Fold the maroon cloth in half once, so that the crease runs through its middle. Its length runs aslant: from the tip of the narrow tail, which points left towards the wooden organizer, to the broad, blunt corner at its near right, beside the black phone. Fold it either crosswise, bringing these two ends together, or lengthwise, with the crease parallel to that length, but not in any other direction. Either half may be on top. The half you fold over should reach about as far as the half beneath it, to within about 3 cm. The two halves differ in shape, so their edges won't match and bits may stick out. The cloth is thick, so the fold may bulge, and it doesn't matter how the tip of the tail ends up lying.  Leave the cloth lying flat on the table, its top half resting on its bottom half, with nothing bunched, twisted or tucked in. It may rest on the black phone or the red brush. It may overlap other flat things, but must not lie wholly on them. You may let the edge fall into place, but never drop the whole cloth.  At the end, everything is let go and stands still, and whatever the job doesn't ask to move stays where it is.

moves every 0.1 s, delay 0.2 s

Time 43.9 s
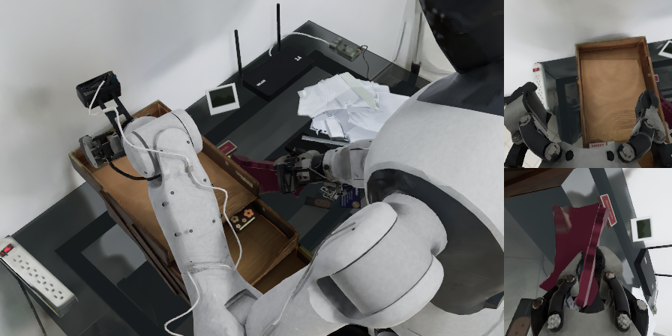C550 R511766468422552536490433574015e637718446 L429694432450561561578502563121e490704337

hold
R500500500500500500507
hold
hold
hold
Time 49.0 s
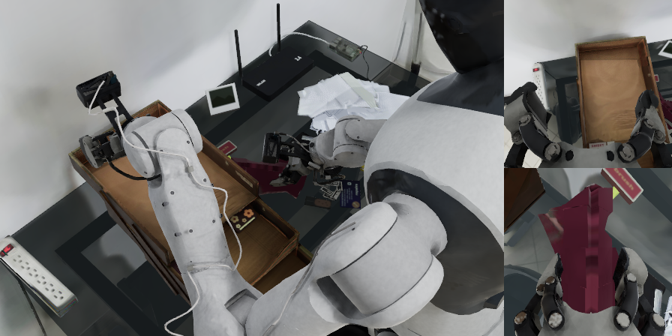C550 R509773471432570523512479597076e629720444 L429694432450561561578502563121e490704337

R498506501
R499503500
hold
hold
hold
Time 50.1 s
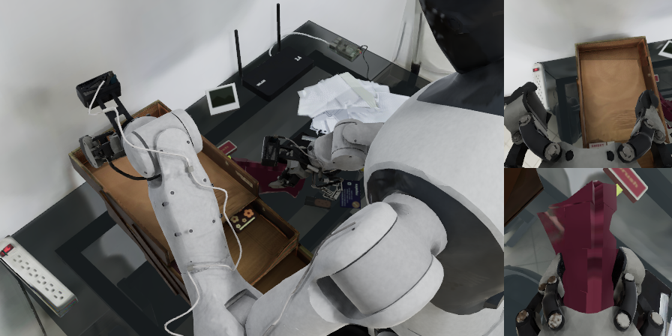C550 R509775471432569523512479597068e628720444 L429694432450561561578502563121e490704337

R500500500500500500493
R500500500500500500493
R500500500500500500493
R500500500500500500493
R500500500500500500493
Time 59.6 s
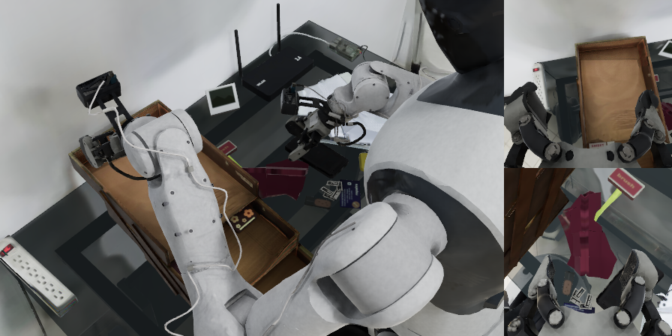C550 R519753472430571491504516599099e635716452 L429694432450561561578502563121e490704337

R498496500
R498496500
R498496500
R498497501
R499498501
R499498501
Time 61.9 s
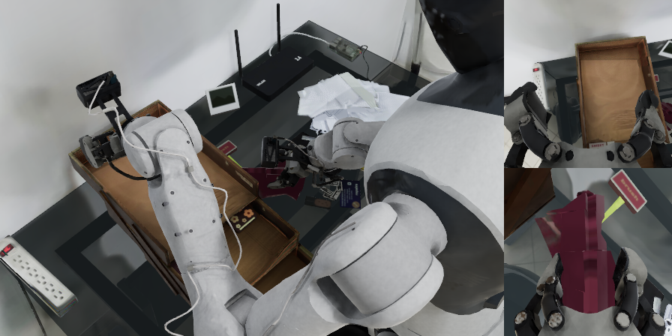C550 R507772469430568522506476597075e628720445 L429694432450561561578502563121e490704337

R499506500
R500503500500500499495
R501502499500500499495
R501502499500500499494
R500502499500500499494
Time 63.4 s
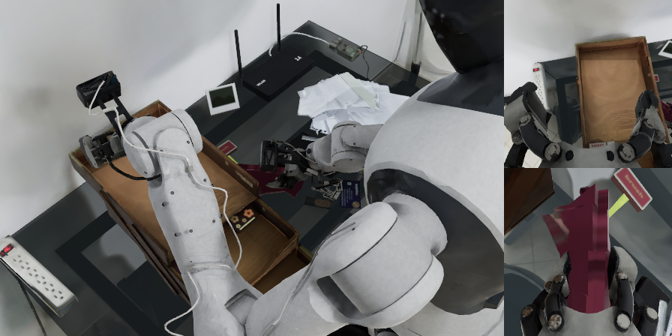C550 R507775469430568522506476597052e627720444 L429694432450561561578502563121e490704337

R500500500500500500494
R500500500500500500494
R500500500500500500495
hold
hold
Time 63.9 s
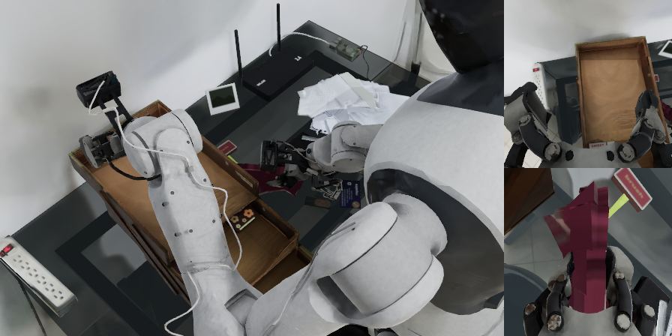C550 R507775469430568522506476597041e627720444 L429694432450561561578502563121e490704337

hold
hold
R500498500500500500495
R500495500500500500495
R500496500500500500494
R499497500500500500494
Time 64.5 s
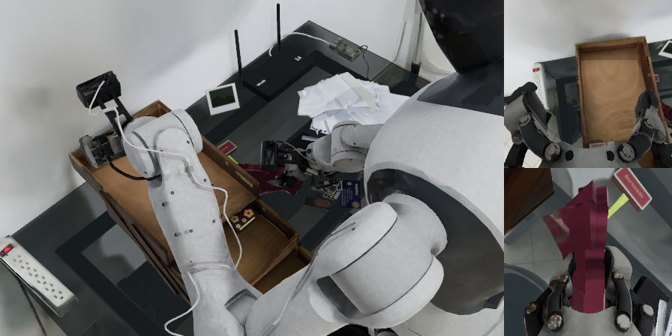C550 R507775469430568522506476597038e627720444 L429694432450561561578502563121e490704337

R500498500500500500494
R499498500500500501494
R499499500500500501494
R499499500499500500494
R500500500499500500494
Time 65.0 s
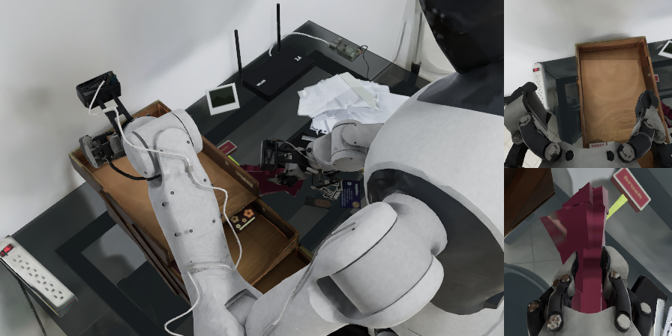C550 R507774469430568522506475597029e627720445 L429694432450561561578502563121e490704337

R500500501500500500494
R499499500500500500495
R500500500500500500507
hold
hold
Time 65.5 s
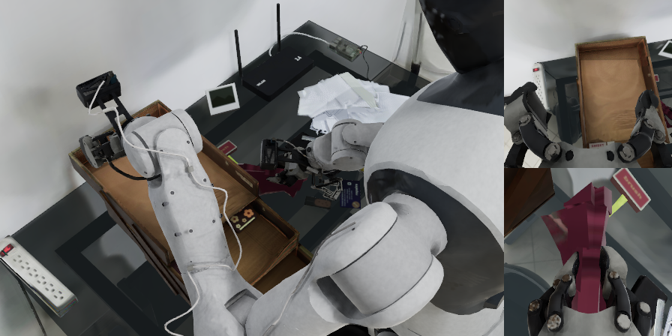C550 R507774469430568521506476597027e627720445 L429694432450561561578502563121e490704337

hold
hold
R500488499500500497500
R500477499500500494500
R497468500500500493500
R496466500500500491500
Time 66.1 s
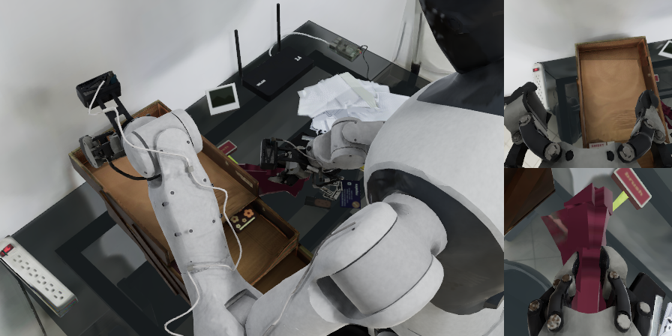C550 R508772469433572521505476597027e627720445 L429694432450561561578502563121e490704337

R495477499492501496500
R494488498484502501500
R500498501482503501500
R500499502482503501500
R500500501482503501500
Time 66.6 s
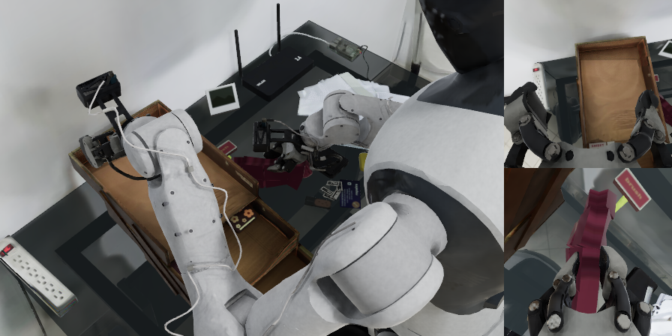C550 R507762467440579510504491600026e621720447 L429694432450561561578502563121e490704337

R499499501482503501500
R499500500482503501500
R499500501482504501500
R499500501482504501500
R499499501482503501500
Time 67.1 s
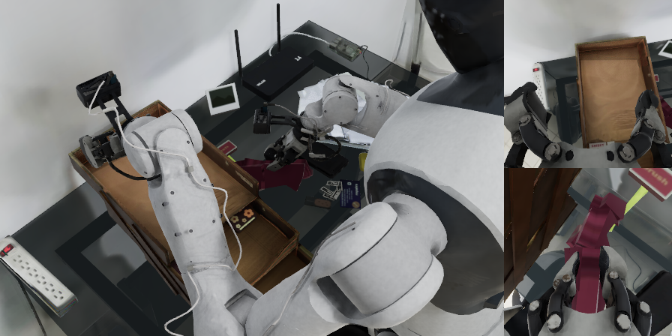C550 R507763466438577485509525596026e618720447 L429694432450561561578502563121e490704337

R499500500482503501500
R499500500482503501500
R500500500481503500500
R499499500481503500500e495496511
R499499500482503501500e497495513
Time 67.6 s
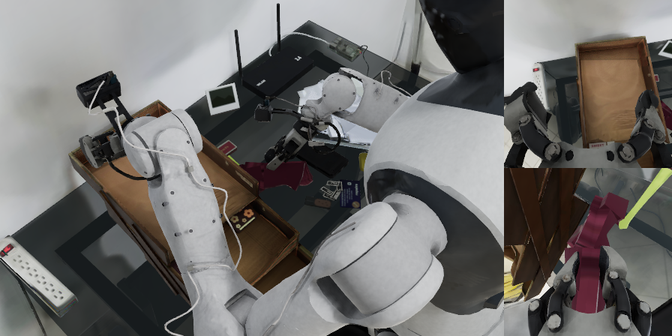C550 R507763464436568464513556582026e614720448 L429694432450561561578502563121e490704337

R501502502483503501500
R500502501490502500500
hold
R499498500
hold
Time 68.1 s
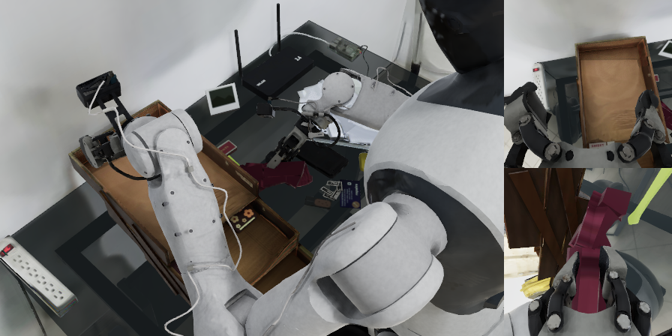C550 R507763464433555450515576564026e612719451 L429694432450561561578502563121e490704337

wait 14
R499504499
R499508498500499500500
R499510498
R499510499e501497507
R499509504e501495511
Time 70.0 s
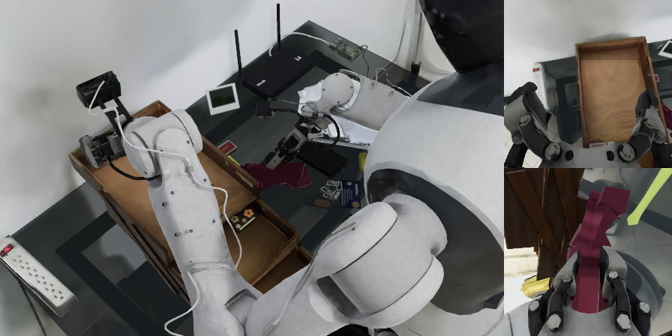C550 R507765464434555450515576564026e611718452 L429694432450561561578502563121e490704337

R502509509
R501507512
R500507512
R500507512500500501500
R500507511
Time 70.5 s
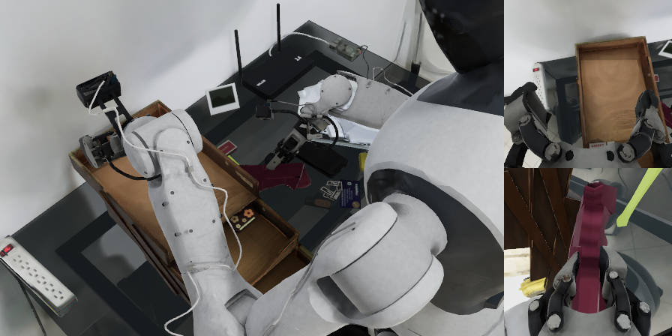C550 R507768467434555449514576564026e610717455 L429694432450561561578502563121e490704337

R500505508500501501500
R499504506498501503500e500496508
R500505506497500504500e499495508
R502508507498500503500
R500505504499501503500
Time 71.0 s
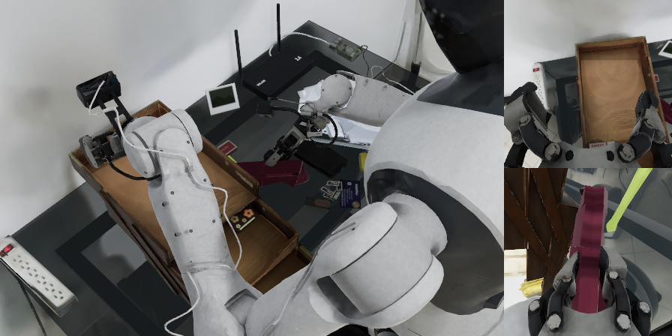C550 R507770471431551449511577562026e608715458 L429694432450561561578502563121e490704337

R499505503498501504500
R500506502496500505500
R501507502496500504500
R501505501
R501504499
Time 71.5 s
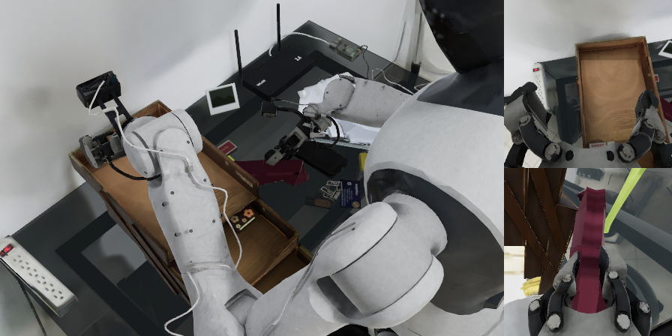C550 R507772474427542447504581559026e606714460 L429694432450561561578502563121e490704337

R501504498
R501504498
R502504498
R502504498
R502503498
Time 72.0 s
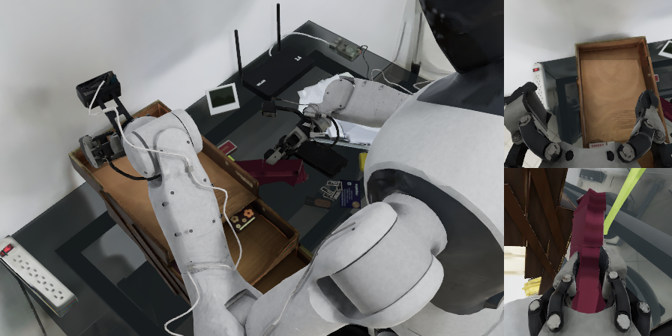C550 R507772475427542447504581558026e604713460 L429694432450561561578502563121e490704337

R502503498
R502503498
R502503498
R501503498
R501503499
R502503499
R502503499
R502503499
R502503499
R502503501
R503503504
R503503506
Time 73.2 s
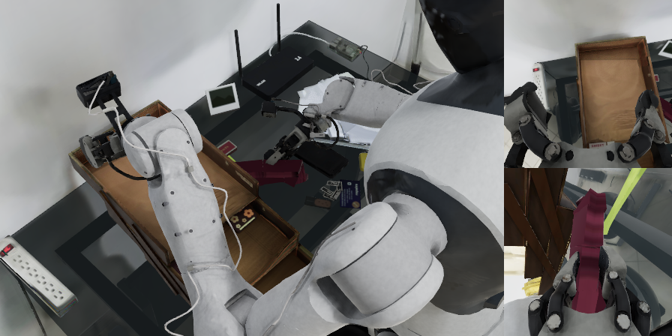C550 R507772474427542447504581558026e604713460 L429694432450561561578502563121e490704337

R504502506
R504502506
R504502507
R503502505
R502501503
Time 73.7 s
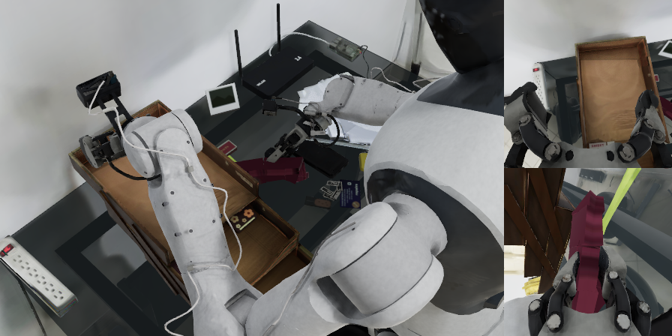C550 R507773476427542446504581558026e603712461 L429694432450561561578502563121e490704337

R502501501
R502501501
R502501501
hold
hold
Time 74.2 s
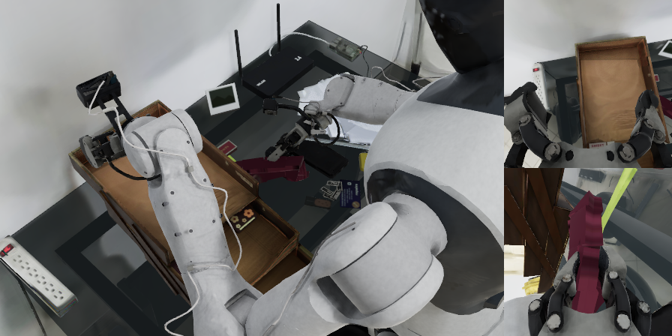C550 R508773477427542446504581558025e603712462 L429694432450561561578502563121e490704337

R500500500500500499507
hold
hold
hold
hold
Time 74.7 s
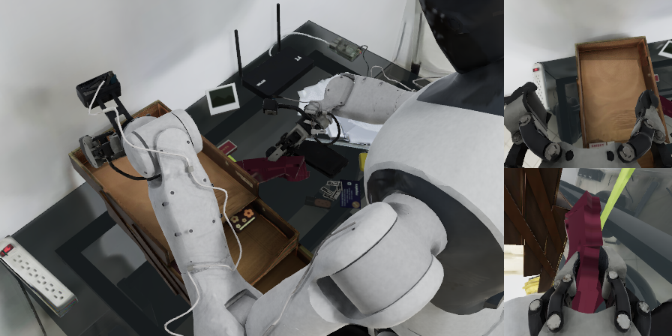C550 R508773477427543446505581558025e603712462 L429694432450561561578502563121e490704337

hold
R500501501500500498514
R500503502500500496508
R499502504
R497501505
R497500503
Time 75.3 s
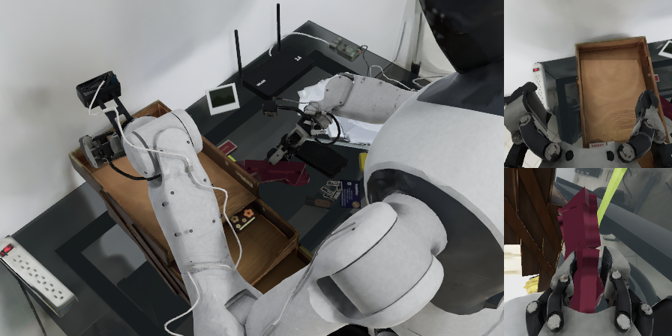C550 R509775478429546446508581558034e603712462 L429694432450561561578502563121e490704337

R497498501
R497497500
R497497500
R497498500
R497498500
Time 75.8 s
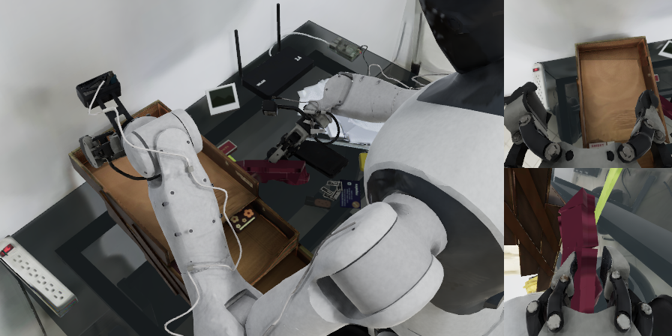C550 R509775479429546446508581558033e601711463 L429694432450561561578502563121e490704337

R498498500
R498498501
R499499501
hold
hold
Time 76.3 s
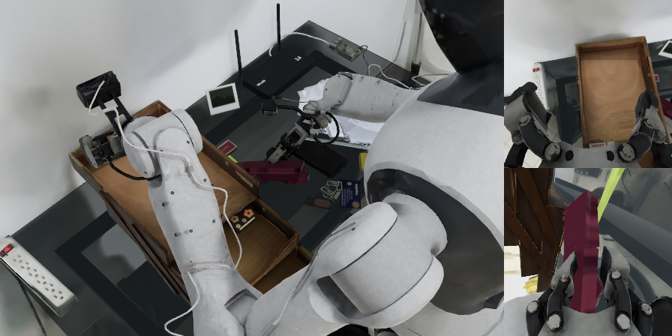C550 R508775479429546446508581558033e601711463 L429694432450561561578502563121e490704337

hold
hold
hold
hold
hold
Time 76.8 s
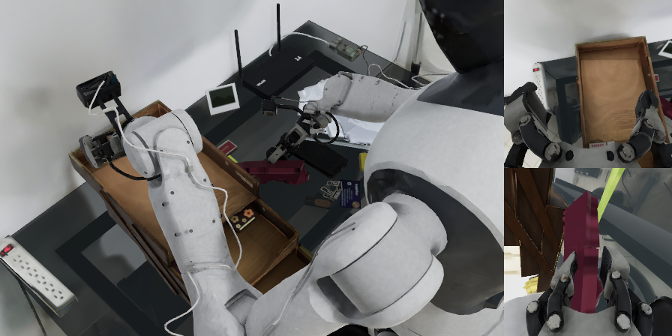C550 R508775479429546446508581558033e601711463 L429694432450561561578502563121e490704337

hold
hold
R500497505503500500500
R500494509506500500500
R502491513512500501508
R503490514517499501508
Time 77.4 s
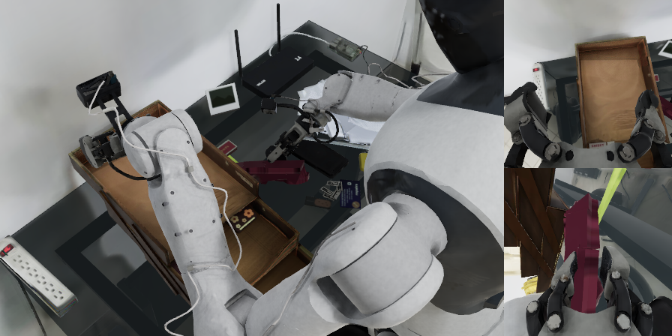C550 R508773481429547448508579561033e604711463 L429694432450561561578502563121e490704337

R503490509519499501526
R502489503520499501522
R503490499519499501513
R503490499519499501500
R502492494518499501500
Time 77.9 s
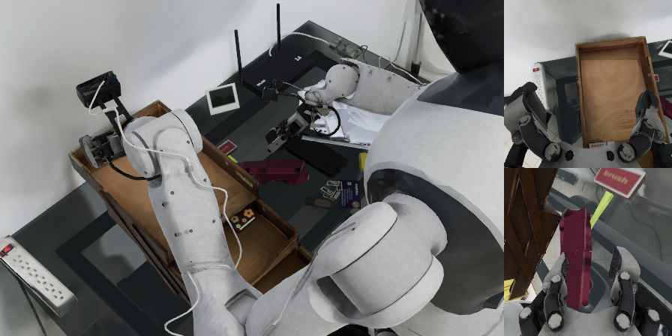C550 R508768486428559465507557582060e613713462 L429694432450561561578502563121e490704337

R501493489516499501500
R501495486515499501500
R501495487516499501500
R501494486516499501500
R501494486516499501500
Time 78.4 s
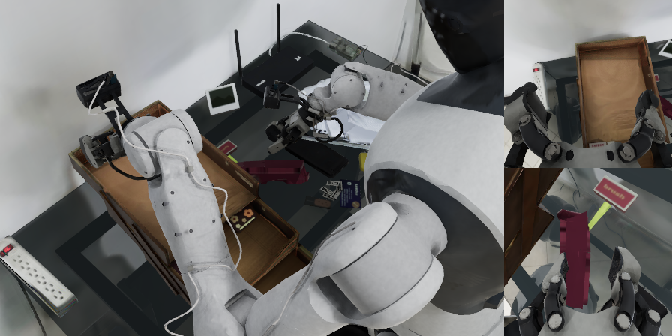C550 R507764484426566485506529596061e623715458 L429694432450561561578502563121e490704337

R501494486515499501500
R501494486515498500500
R501498485516498500500
R501502483517498501500
R503504481517498501500
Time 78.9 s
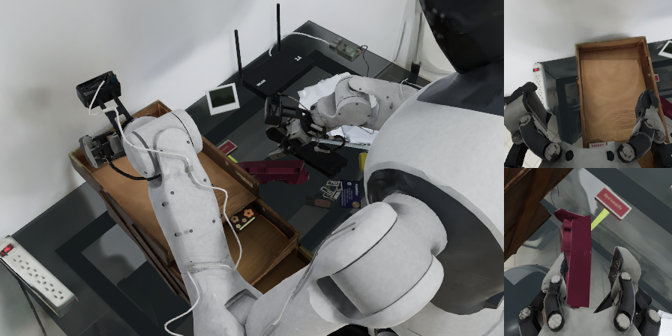C550 R507760479426567504504499600061e629716454 L429694432450561561578502563121e490704337

R503504481516498501500
R503504481516498501500
R503504482516498500500
R502504486509499500500
R501505490508499500500
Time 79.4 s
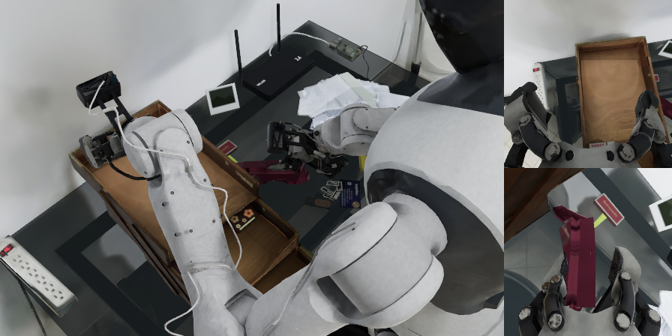C550 R507761472424561523503468595061e633717451 L429694432450561561578502563121e490704337

R500506494510499500500
R501509491509499499500
R501506494505499499500
R501506494505499500500
R501506496508500500500
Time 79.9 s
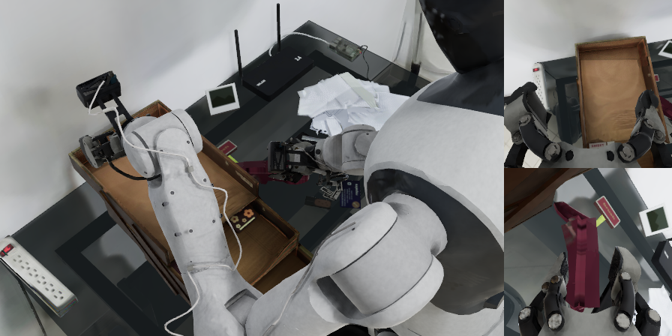C550 R507763469424556532502452588061e633718449 L429694432450561561578502563121e490704337

R501509493508499499500
R501507493507499499500
R501504496504500500500
R501502497
R501502499
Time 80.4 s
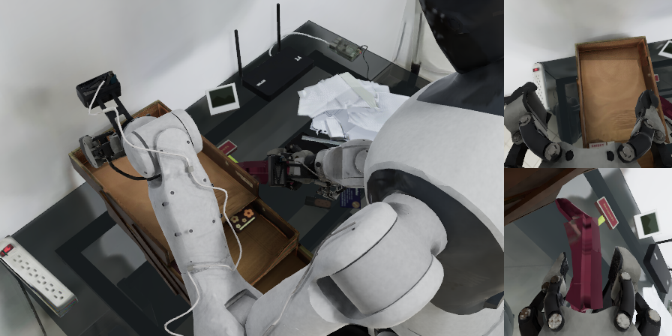C550 R507765467423552538501442581061e632718447 L429694432450561561578502563121e490704337

R501501499
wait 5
R503510505501503497500
R506518509503505494500
R504514506502504496500
R500507507501502498500
R499506510
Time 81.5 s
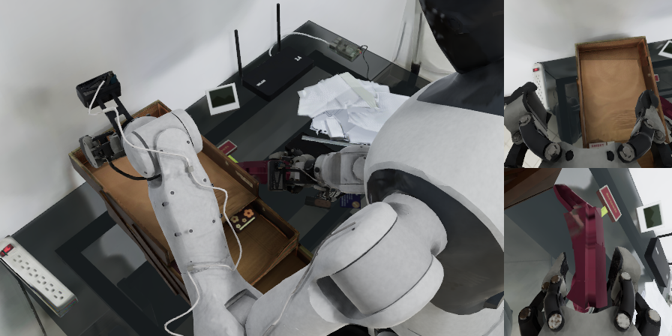C550 R509770469427554543502439580061e631719446 L429694432450561561578502563121e490704337

R500504513
R500500513
R500498510
R499495505500501499495
R499493502500500499495
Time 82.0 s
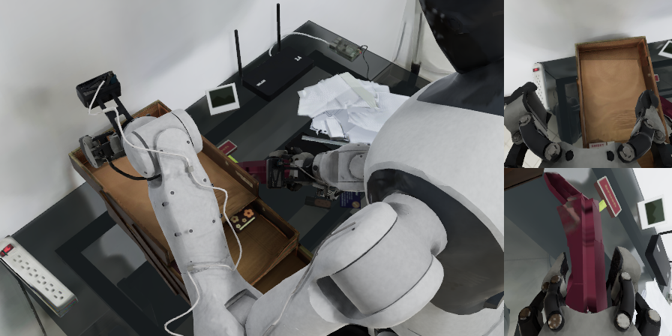C550 R509772473429555544502439579061e630719447 L429694432450561561578502563121e490704337

R498490500500500501494
R499491498500500501494
R500495499500500500494
R501498500500500500494
R501500501500500500494
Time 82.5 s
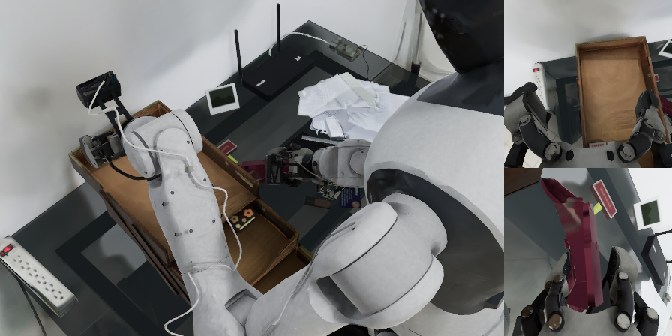C550 R509768472429555544502439579053e630719448 L429694432450561561578502563121e490704337

R500500501500500500494
R500500501500500500494
hold
hold
hold
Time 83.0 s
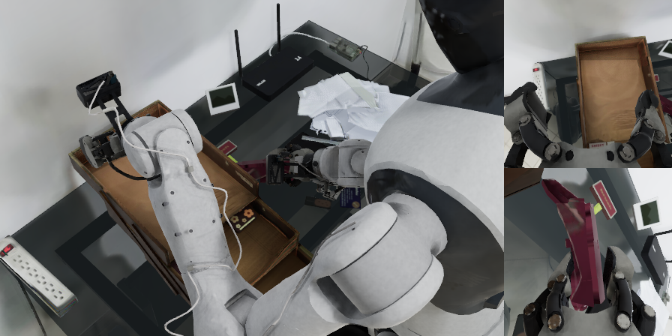C550 R509768472429555544502439579043e630719448 L429694432450561561578502563121e490704337

hold
hold
R501499500507498501495
R501498500513496501495
R503500497514496500494
R503500497514497500494
